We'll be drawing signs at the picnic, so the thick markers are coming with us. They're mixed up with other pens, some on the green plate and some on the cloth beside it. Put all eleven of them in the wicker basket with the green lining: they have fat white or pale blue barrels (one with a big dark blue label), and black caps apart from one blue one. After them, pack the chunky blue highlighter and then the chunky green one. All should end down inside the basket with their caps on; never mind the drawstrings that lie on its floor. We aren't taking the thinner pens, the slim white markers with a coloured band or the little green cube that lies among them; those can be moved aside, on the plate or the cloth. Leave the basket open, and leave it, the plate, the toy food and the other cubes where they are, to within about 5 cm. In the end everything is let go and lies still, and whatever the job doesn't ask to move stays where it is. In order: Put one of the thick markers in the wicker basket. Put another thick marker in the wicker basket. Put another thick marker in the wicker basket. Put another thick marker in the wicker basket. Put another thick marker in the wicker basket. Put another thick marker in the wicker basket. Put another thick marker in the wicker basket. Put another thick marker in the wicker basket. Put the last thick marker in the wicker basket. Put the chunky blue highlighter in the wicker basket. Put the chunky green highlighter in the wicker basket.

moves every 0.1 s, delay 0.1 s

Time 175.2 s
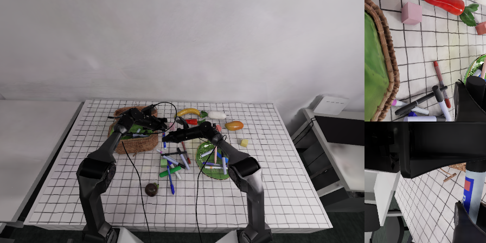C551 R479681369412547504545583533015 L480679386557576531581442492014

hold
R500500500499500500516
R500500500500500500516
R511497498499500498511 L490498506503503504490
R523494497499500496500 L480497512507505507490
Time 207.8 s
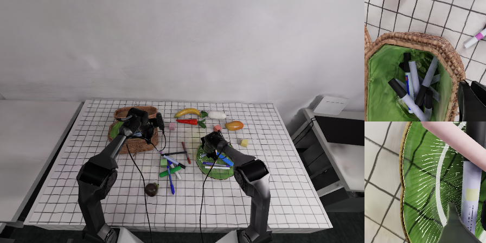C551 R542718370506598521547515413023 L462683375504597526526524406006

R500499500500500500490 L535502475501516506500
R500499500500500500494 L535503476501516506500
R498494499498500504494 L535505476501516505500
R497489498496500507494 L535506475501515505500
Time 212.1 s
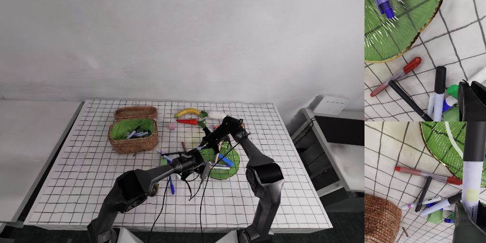C551 R530692364455589500538519409015 L509707340489597521455515412006

R508486516507502500490 L493533511
R507487515507501500490 L494524510
R507488514507501499490 L494519507
R507490512506501499490 L494512504
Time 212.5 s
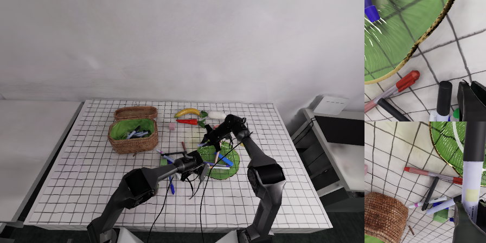C551 R531689367454589505536523410015 L508717343487597520455512411006

R507491511506501499490 L495507502
R506494510505500499490 L495504501
R505495509504500499490 L495503501
R504496508504500499490 L497502507
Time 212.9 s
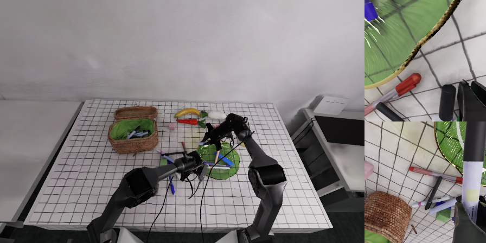C551 R532687368454589507535525410015 L508719343487597520455512411006

R504497507503500499490 L500502513
R504498507503500499490 L504501517
R504498507503500499490 L504499519
R504499505 L503498517
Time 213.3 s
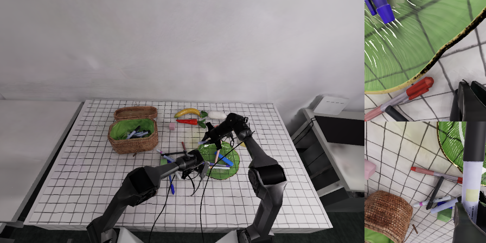C551 R532686369454589508536526410015 L510720347488597521456514411006

R503500504 L503498516
R501500503 L500499510
R500500502 L498499504
L498488496
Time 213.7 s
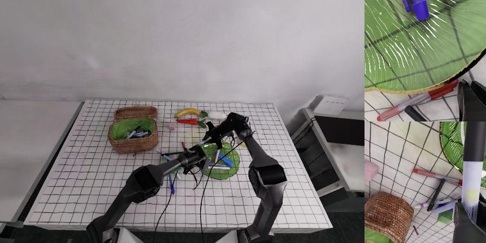C551 R533686370455589509536528411015 L512720353487597521456514411006

L499476490
L491473489499499498500
L483472489500499495500
L476475494498495489500
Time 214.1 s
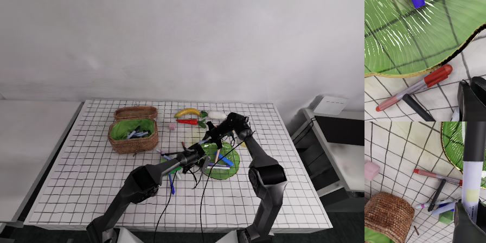C551 R533686370455589510536528411015 L509715351486597521457513411006

L473480500495492484500
L475481506493489481508
L480480509492488481508
L487482508493490484513
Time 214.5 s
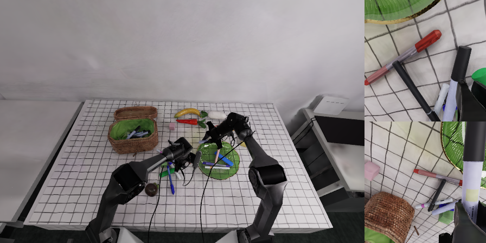C551 R533686370455589510536528411015 L500709352498599514468513406011

L491484506493492486509
L494486503494494489512
L495487502494495490508
L495487502494495491507
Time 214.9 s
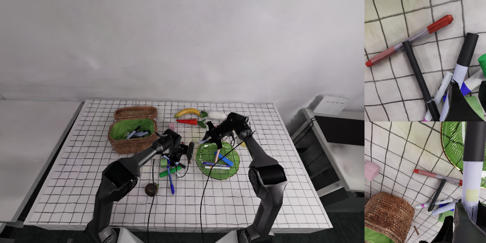C551 R533686370455589510536528411015 L497706355510599508480509402027

L496487502495495491500
L498488501497497493500
L498487501497497494500
L497487501496497494500
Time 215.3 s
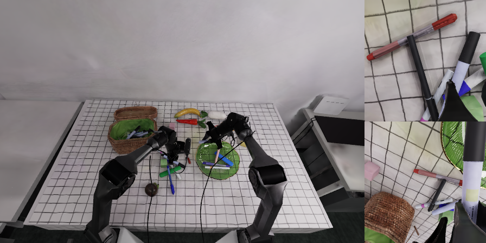C551 R533686370455589510536528411015 L495704356517599504487506401032

L498487501496498494500
L498487501496498494500
L497487502496497493500
L498489501496497494500
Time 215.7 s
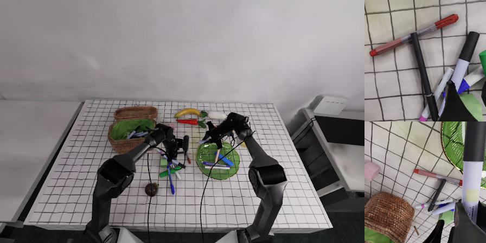C551 R533686370455589510536528411015 L494702357521598501491503400032

L499491500497498496500
L501492499499500497500
L501494498
L502495497
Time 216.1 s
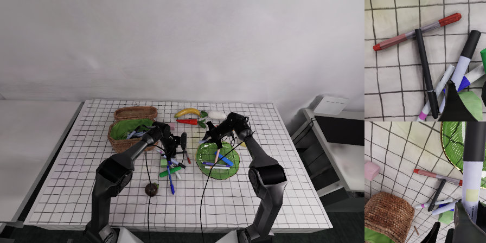C551 R533686370455589510536528411015 L493701358523597499494501400032

L502495497
L501495498
L500496498
L499497499
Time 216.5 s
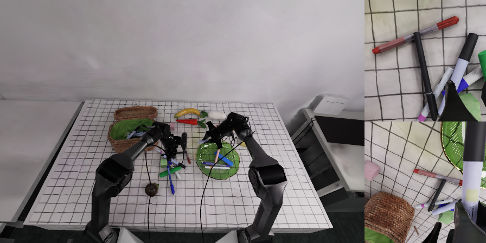C551 R533686370455589510536528411015 L494701358525597499493500400032

L500498499
hold
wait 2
L501507499499504499492
L503514498498509498492
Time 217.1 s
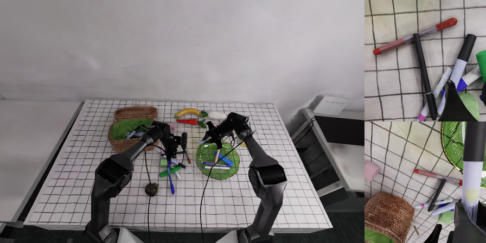C551 R533686370455589510536528411015 L494700358526597499492501400030

L503518497498515496500
L502522497498518495500
L500524497497519494500
L500524497497520494500
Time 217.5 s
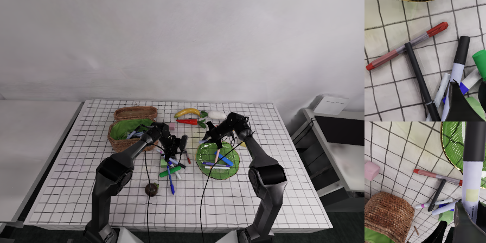C551 R533686370455589510536528411015 L495703356530595493477500403025

L502526497498518494500
L504528495498516495500
L507531495498510497500
L509533496499504498500
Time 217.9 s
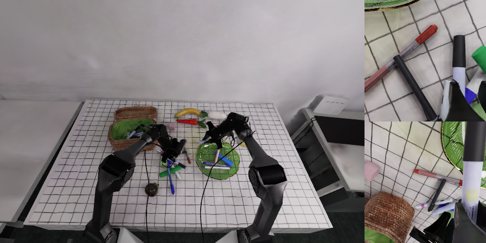C551 R533686370455589510536528411015 L495709355534593484458500409025

L509529497
L509523498
L508516498
L505511498
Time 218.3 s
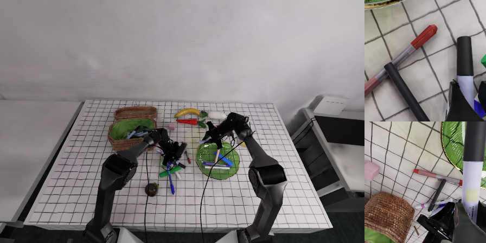C551 R533686370455589510536528411015 L496716355535592484457500410025

L504509498
L503508498
L503508498
L503508498
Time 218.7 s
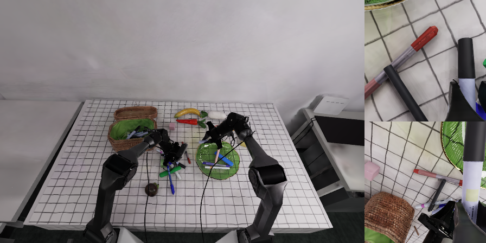C551 R533686370455589510536528411015 L497717354535592484457501410025

L502507499
L502504499
L501502500500500500484
L501500500500500500484
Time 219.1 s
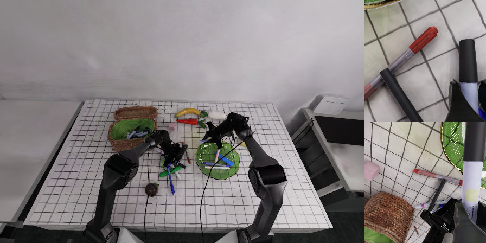C551 R533686370455589510536528411015 L497719354535592483457500410020

L500500500500500500493
L500500500500500500493
L500500500500500500493
hold
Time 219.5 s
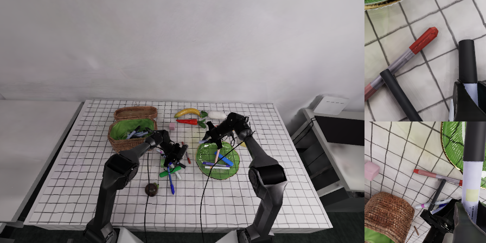C551 R533686370455589510536528411015 L498719354535592483457500410016

hold
L500490500
L499481500
L497466501502500499490
L495451503505499498490
L490447506506499498490
L485450509505498498490
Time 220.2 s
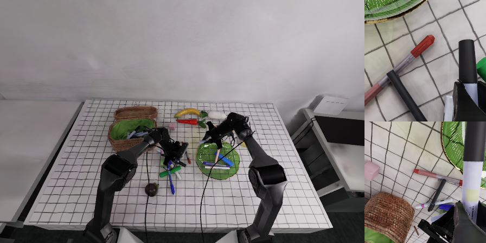C551 R533686370455589510536528411015 L498710353537592484456502410016

L487467507
L489482506
L492490504
L494492503
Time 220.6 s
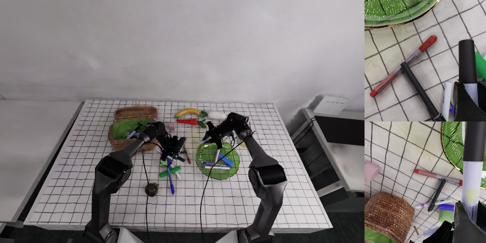C551 R533686370455589510536528411015 L496702355539591487457505410016

L495492503
L495492503
L496493502
L497495502
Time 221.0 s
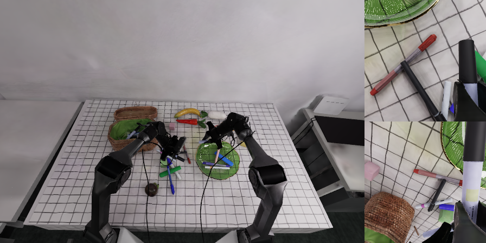C551 R533686370455589510536528411015 L495701355538591487457505410016

L498497501
hold
hold
hold
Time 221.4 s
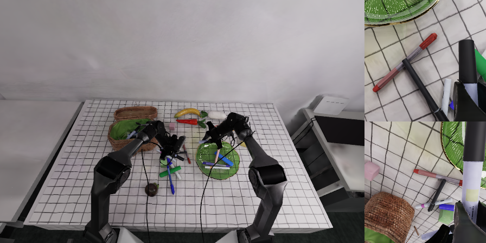C551 R533686370455589510536528411015 L495700356538592488457506410016

hold
R494493500504497501490 L492490503502498500490
R487486500508494502490 L484480507504495499490
R477486500513490503490 L474475510505490500490
R469486499517486505490 L468476512504487500490
R465490499518485506490 L465481513502485500490
